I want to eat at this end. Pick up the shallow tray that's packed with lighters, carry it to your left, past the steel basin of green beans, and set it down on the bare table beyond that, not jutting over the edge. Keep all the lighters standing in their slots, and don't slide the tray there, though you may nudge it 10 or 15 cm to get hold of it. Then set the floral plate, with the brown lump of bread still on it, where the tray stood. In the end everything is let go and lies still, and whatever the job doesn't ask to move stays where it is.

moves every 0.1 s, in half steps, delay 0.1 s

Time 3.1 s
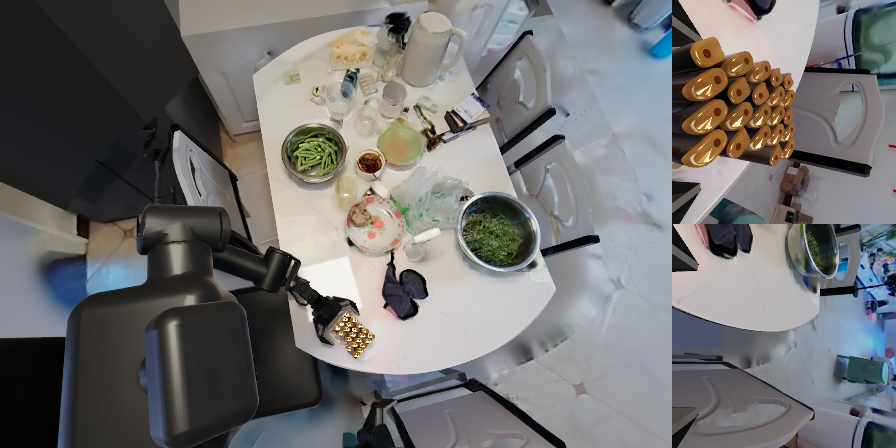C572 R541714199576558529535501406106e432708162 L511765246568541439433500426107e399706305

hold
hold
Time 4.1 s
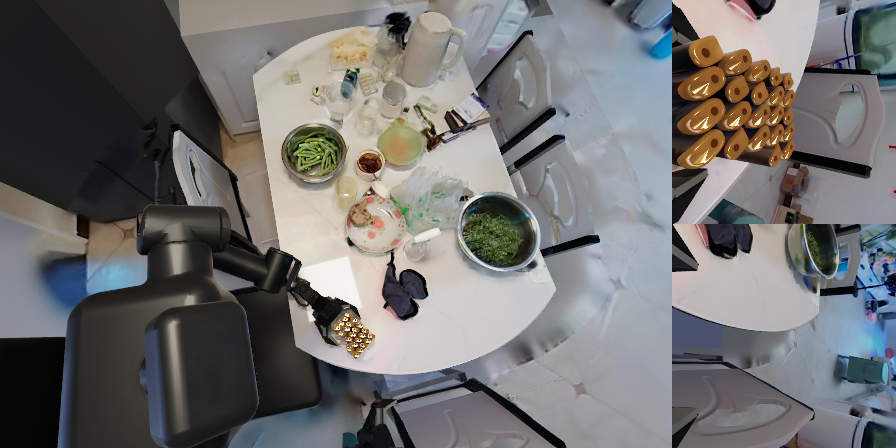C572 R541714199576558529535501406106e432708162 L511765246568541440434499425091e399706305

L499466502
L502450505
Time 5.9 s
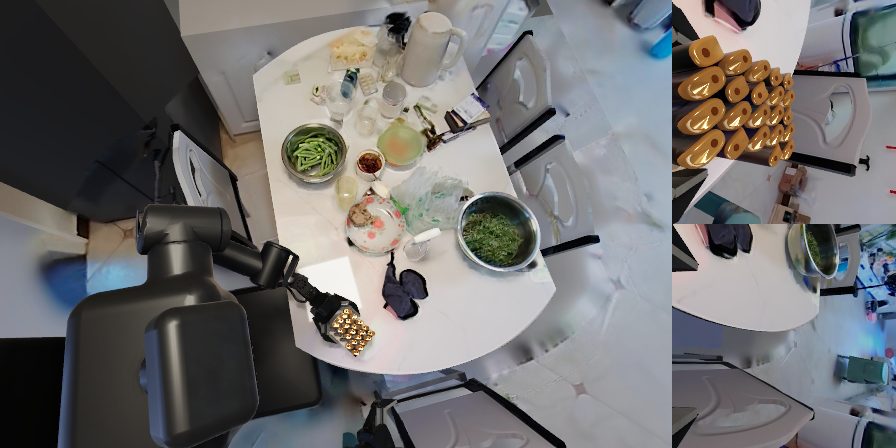C572 R541714199576558529535501406106e432708162 L510756248568541440434500425091e396704309

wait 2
L495496513500496500490
L489492528500492500490
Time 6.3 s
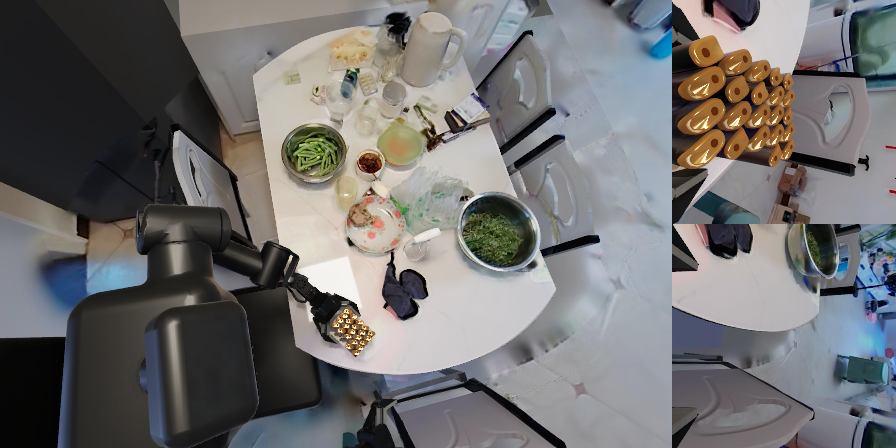C572 R541714199576558529535501406106e432708162 L510755250569541441435500424091e395703309

L478490552500486500490
L470488568500482500490
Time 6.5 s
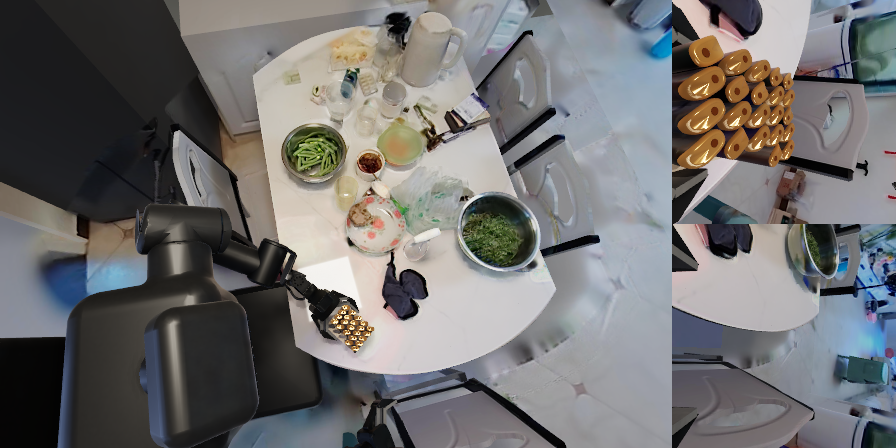C572 R541714199576558529535501406106e432708162 L509754254572540443438500422091e392701310

L461486588502478501490
L455484599502474501490
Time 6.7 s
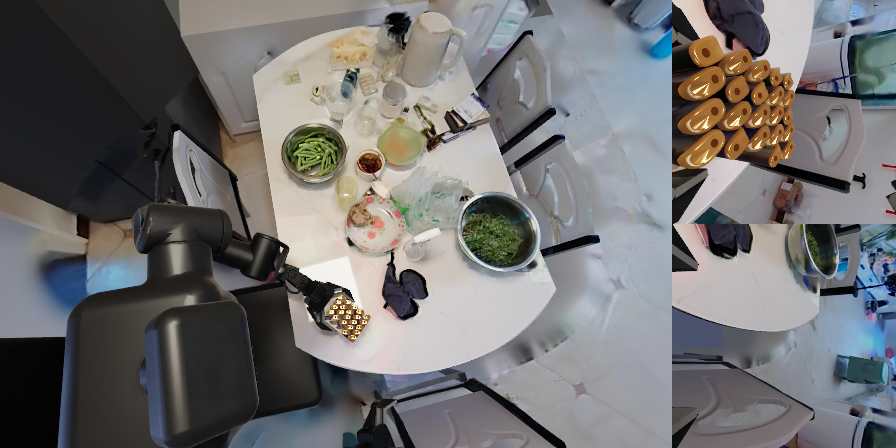C572 R541714199576558529535501406106e432708162 L505752262576540449444500417091e386697311

L454482605502472501490
L451484603501474503490
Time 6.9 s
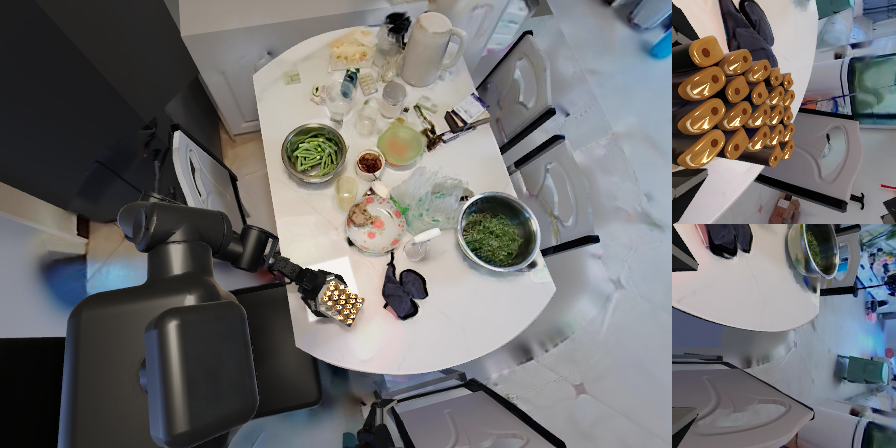C572 R541714199576558529535501406106e432708162 L501749273581540457453500412091e380691312

L453482604501474503490
L453482604502472501490
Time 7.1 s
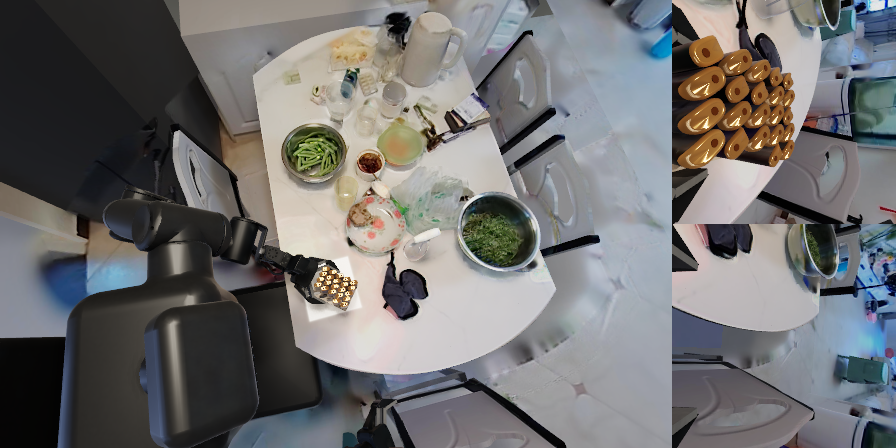C572 R541714199576558529535501406106e432708162 L497747283584540464461499408091e375685312

L453482607502472501490
L452484606501474503490
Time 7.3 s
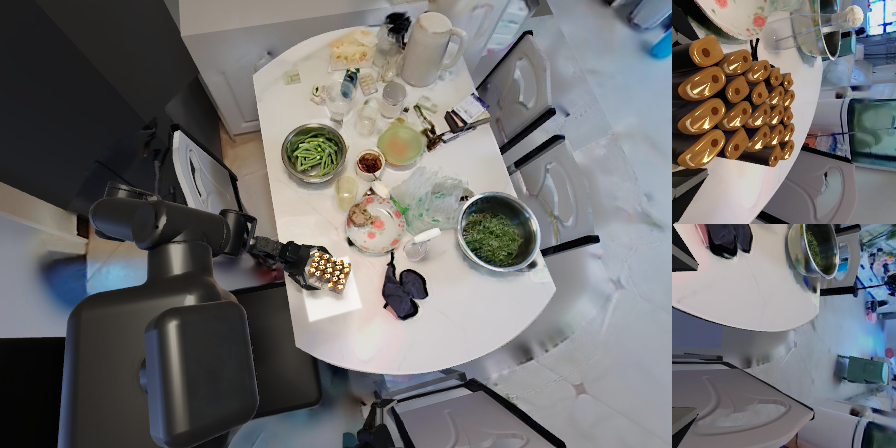C572 R541714199576558529535501406106e432708162 L492745294588540473471499404091e370680312

L453482607502474501490e465452476
L453480607502472501490e468456476
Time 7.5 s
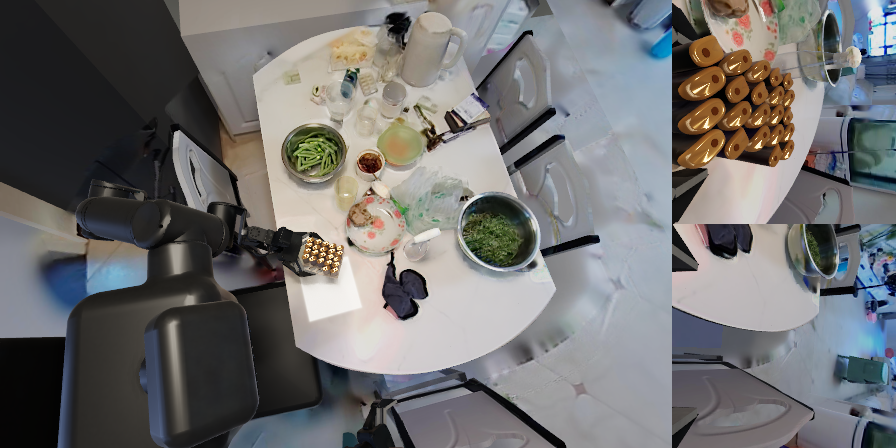C572 R541714199576558529535501406106e432708162 L488743305590540481480499402091e367675310

L452482606502472501490
L452482606502472501490
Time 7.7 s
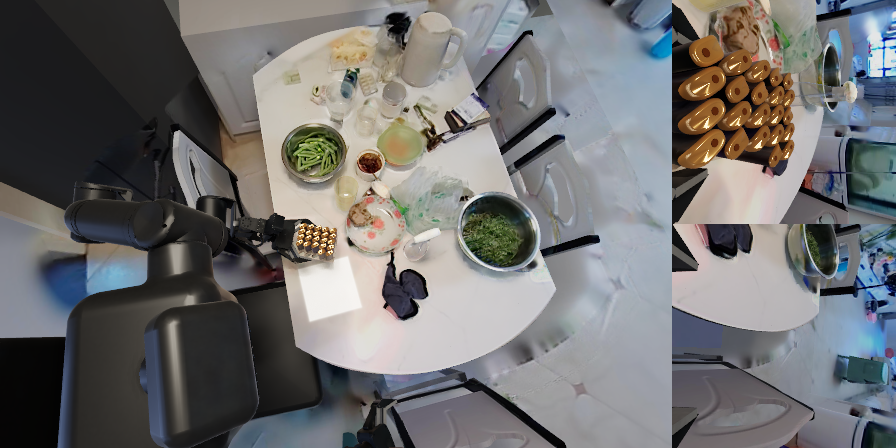C572 R541714199576558529535501406106e432708162 L483740315591540490490499401091e364671307

L452484608501472503490
L454486609503474504490e486466504
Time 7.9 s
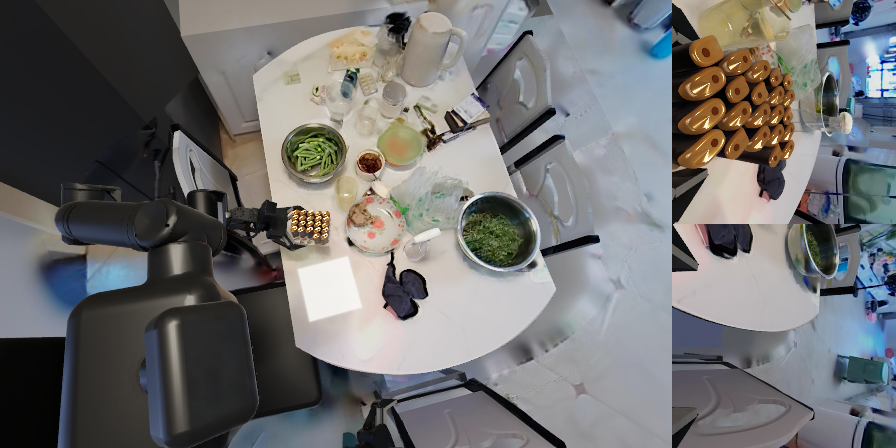C572 R541714199576558529535501406106e432708162 L478738329592540502503498400091e362667306

L457486609504474502490e492470511
L459490610504474502490
